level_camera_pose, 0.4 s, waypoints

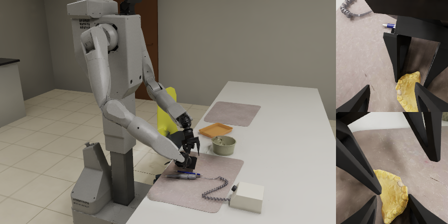R 126 867 1538, 27 53 81, 93 6 -35, 38. L 146 830 1560, 19 67 -72, -97 22 -5, 55. Base. Camera 884, 0 34 94, 100 0 0
R531717634527553581593506465038 L537707640519567428403522495055 B500500500

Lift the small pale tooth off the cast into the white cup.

R531717634527553581593506465029 L536710640519567428403522495041
